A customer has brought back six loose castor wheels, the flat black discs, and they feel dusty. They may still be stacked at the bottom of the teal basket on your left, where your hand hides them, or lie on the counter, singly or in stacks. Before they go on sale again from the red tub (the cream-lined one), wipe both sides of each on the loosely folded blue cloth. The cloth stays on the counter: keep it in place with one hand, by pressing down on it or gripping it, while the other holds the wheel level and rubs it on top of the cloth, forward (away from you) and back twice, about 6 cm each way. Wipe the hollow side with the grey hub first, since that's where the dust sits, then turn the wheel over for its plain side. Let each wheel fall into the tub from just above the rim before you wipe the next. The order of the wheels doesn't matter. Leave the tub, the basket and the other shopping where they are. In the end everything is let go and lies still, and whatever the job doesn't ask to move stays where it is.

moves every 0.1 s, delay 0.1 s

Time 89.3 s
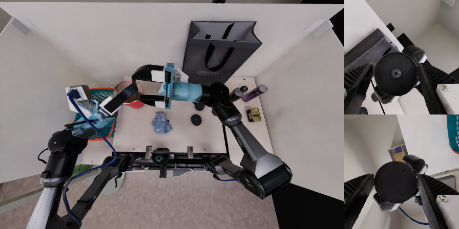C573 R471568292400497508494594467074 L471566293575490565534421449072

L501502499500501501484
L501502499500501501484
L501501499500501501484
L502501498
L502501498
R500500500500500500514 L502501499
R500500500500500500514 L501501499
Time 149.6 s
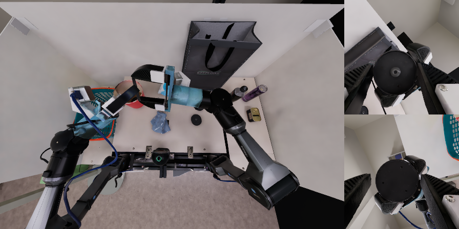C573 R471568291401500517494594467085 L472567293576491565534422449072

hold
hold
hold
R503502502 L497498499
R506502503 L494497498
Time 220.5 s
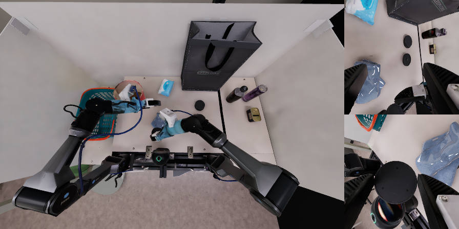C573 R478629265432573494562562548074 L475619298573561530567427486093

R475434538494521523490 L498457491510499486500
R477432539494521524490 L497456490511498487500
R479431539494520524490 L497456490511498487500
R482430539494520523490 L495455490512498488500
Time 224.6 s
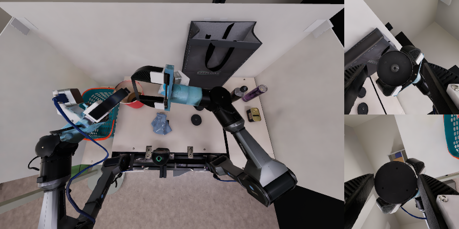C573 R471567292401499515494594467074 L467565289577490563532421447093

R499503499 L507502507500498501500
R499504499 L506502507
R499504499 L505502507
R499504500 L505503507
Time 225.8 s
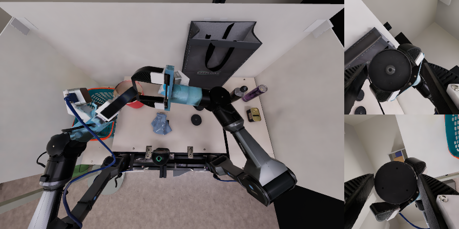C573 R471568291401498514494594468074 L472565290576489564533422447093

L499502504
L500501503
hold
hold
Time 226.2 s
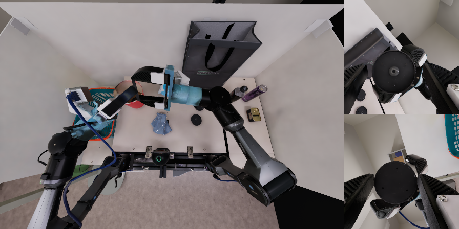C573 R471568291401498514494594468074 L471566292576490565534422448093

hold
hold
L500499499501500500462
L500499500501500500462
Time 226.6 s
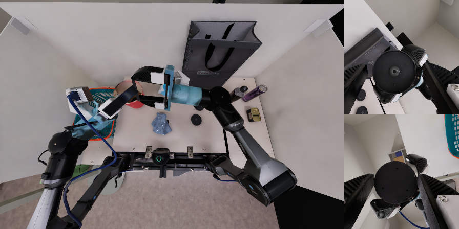C573 R471568291401498514494594468074 L471566292576490565534422448080

L500499500500500500476
L500500500500501500484
L500500499500501500484
L500499499500501500484
L501499498
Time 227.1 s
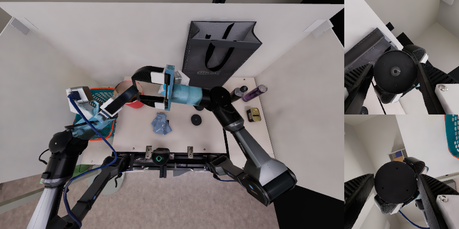C573 R471568291401498514494594467074 L471566292576490565534422448072

hold
R499500499500499500514
R499500499500499500514
R499500499500499500510
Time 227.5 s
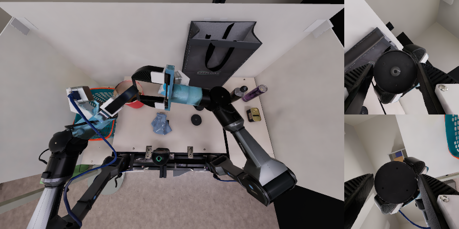C573 R471568291401498513494594467084 L472567292576490564534422448072

hold
hold
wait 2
R503499501 L495499500
R507500502 L492498499
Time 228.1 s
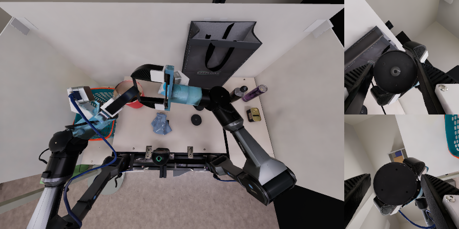C573 R471568291401498513494594467085 L472567292576490564534422448072

R510501504 L489498496
R512502505 L488496493
R510503504 L487495491
R508503503 L487494489
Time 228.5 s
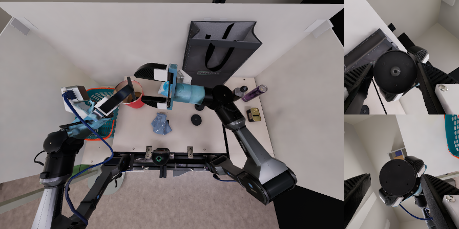C573 R474568292401498512494594467085 L467566292575491565534421449072

R505510505502501499460 L494504491501502504490
R503517508505502498460 L502515494501503508490
R502527512509503496460 L510528497501504514490
R502533516511503494475 L514538500501504517490
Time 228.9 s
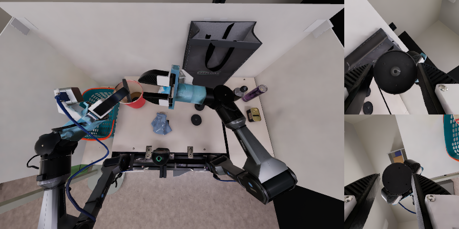C573 R475571293401499513495596472041 L465569291577495564539424448072

R503526513508503495488 L512533501500504513490
R503528513508503495500 L510536501500504514490
R504531513510502494500 L509540503500504516490
R504529513509502494500 L509537503500503515490
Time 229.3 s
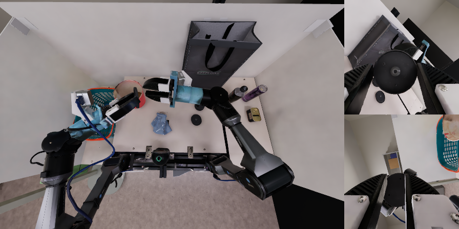C573 R475580297401503515501598482029 L469579289581508558547432444072

R504534513510502493500 L509541502500504516490
R504537511511501492500 L508544501500505517490
R504533509510501492500 L507538500501505515490
R503537508511500491500 L507540499501507516490
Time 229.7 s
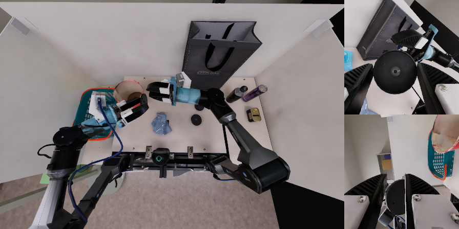C573 R476590301402508517507599492029 L472593289582522553555441441072

R503541506512499489500 L508543499502508518490
R503536505510499491500 L507537499501507515490
R504539504511499490500 L507539497502508516490
R504542504512499489500 L506542495502509517490
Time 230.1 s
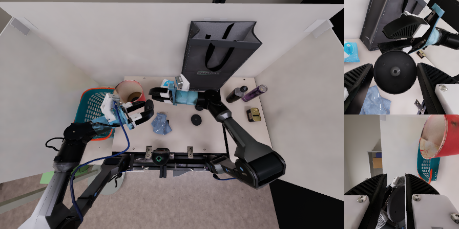C573 R476600302402515516516599503029 L474604288581535547558452435072

R504535503510499490500 L505534495502508514490
R504539503511498489500 L504537493502509515490
R504543502512498489500 L505540491503511516490
R504535502510498491500 L504533493503509513490
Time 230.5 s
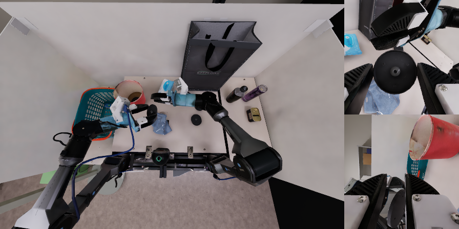C573 R476610302404522515524596515029 L475615286579548539558463427072

R505539501511497490500 L503536491503510514490
R506542499512496489500 L502539489504512516490
R506534499510497491500 L502530491503509512490
R507537498510496490500 L500533489503511513490
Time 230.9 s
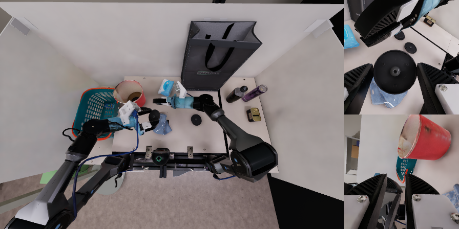C573 R477621302405529513532591526029 L475626283575559531553474419072

R509541498512495490500 L500536487503513515490
R511547496514494489500 L499542484504516517490
R513551496515493488500 L497544482505518518490
R513549495515493488500 L495542483505518518490
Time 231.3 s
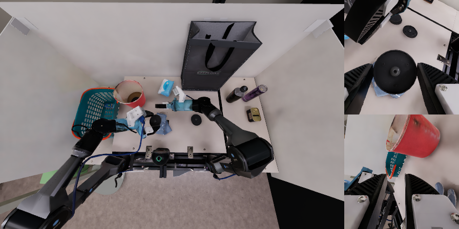C573 R479632301407536511537584540029 L475637278569569522543485411072

R513543495514493490500 L495537485505517516490
R511532495510495492500 L496528489504512512490
R511527496508495493500 L496523491503510509490
R510525496507496494500 L496520492503509508490
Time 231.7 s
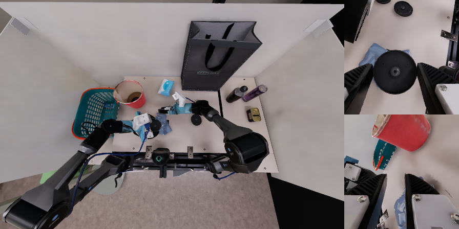C573 R482642299410542510540575552029 L473646275561578515530495405072

R510524496507496495500 L496518493503509507490
R509522496506497495500 L497517493502508506490
R507516497504498496500 L498513495501505504490
R507513498503499497500 L498511495501504504490
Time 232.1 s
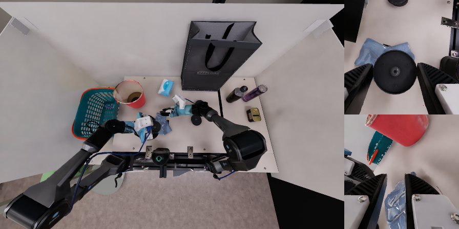C573 R483647298411545509541570559029 L472650273558581511522498402072

R507512498503499497500 L498510495501504504490
R507513498503498497500 L498511495501504504490
R507514498503498497500 L498512495501505504490
R507514497503499497500 L498512495502505504490
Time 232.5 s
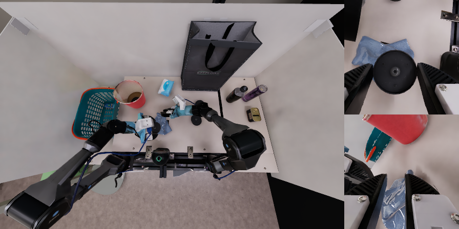C573 R484650298411546509541568561029 L471652272555583510519500402072

R506511497502499498500 L499510496501504503490
R505509497 L499507497
R504506499 L499505497
R503504499 L499504498
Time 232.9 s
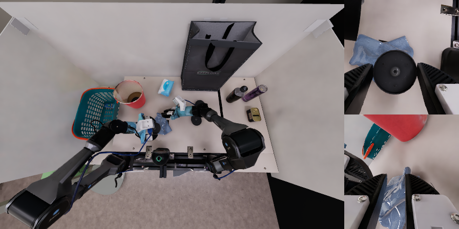C573 R485651298412546508540566563029 L471653272554584509516501401072

R503504499 L500504498
R503504499 L500504497
R503503500 L500504498
R502502500 L499503498
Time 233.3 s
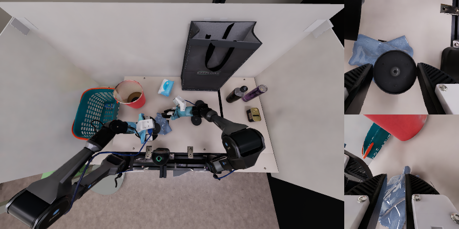C573 R485652297412547508541566563029 L471654272554584509515501401072

R501502500
hold
hold
hold
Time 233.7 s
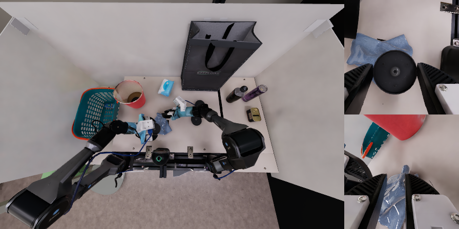C573 R486652297412547508541566563029 L470654271553584509515501401072

hold
R503500501 L503500502499499506490
R506500502 L505500503497499513490
R506505502 L504505505497498511490
R503511500 L501509505498497506490
R501515497 L500514502
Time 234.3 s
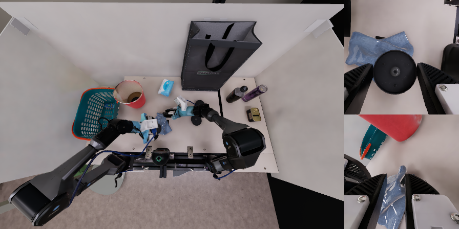C573 R487654299413548510543565563029 L471656272544590507515500401072

R499514496 L501515502
R499508497 L501511501
R499506498 L502510501
R499505498 L502509500
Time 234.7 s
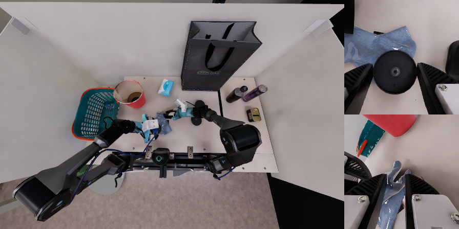C573 R488658298413548509542565563029 L471660272542590507515501401072

R499505498 L502508500
R500506498 L502506500
R502509497 L502505500
R503511497 L501505500
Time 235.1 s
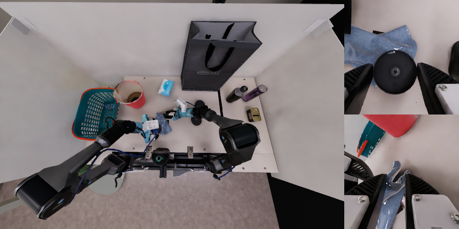C573 R487659299412546509541566563029 L471662272543590508515501401072

R503512496 L501505500
R504513496 L501506499
R504514496499500497500 L500507499
R504514496499500497500 L500506499
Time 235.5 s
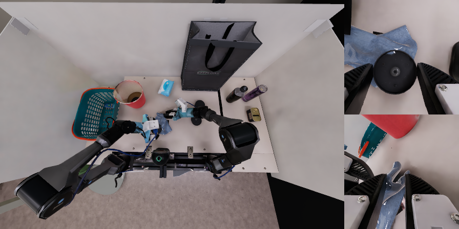C573 R487659299411544510540566564029 L471662272544590508515502401072

R504514496498500496500 L500506499
R504514495498500496500 L499506499
R503514495498500496500 L499506499
R503513495498500496500 L499506499
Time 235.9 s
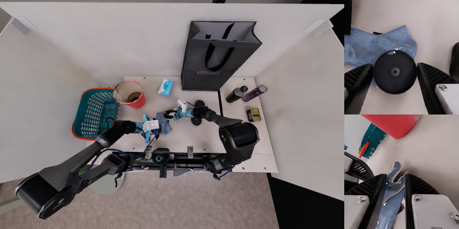C573 R488659299411544510540566563029 L472662273544589508515502401072

R503513496499499496500 L499506499
R503512496499499496500 L499506499
R503511497499499497500 L499506499
R503510496499499497500 L499506499
R502510496499499497500 L499506499
R502510496499499497500 L499506499
R502510496499499497500 L499506499
R503510497499499497500 L499506499
R503510497499499497500 L499505499
R502510496499499497500 L499506499
R502510496499499497500 L499506499
R502510496499499497500 L499505499
R503510496499499497500 L499505499
R503510496499499497500 L500503508499499498490
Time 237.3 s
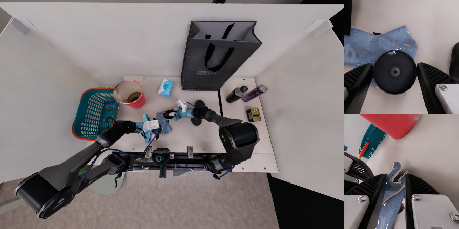C573 R488659299411544511540566563029 L472662273544589508515502401072

R502510497499499497500 L501501517500500494490
R502510496499499497500 L501500531500500495490
R502510496499499497500 L500499544501499497490
R501510495499499497500 L499499540502496499490
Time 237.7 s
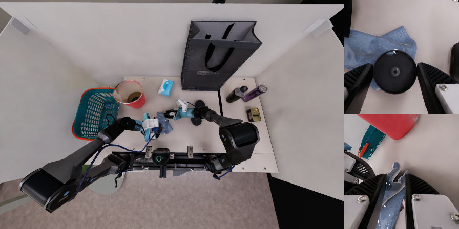C573 R488659300411544512541566562029 L473663275549587501509496401072

R500510493499498497500 L497498540504494500490
R500510493499498497500 L497498537504494500490
R500510493499498497500 L498498521504495500490
R500510493499498497500 L498499503504496500490
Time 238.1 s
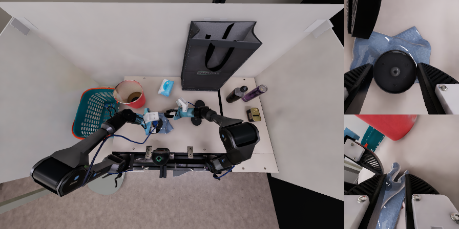C573 R489659300411544512541566562029 L473663283549587503512497401072

R500510493499498497500 L498499490503497500490
R500510493499498497500 L498499484502498500490
R500509493499498497500 L500499480
R500509493499498497500 L501498478
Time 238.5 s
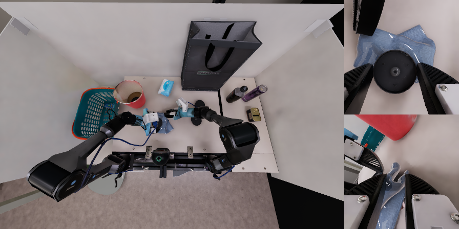C573 R488659300411544512541566562029 L472664282548587510517502401072

R500509493499498497500 L501498478
R500509494499498498500 L501499479
R500509494499498497500 L502499480
R500509494499498497500 L502499481
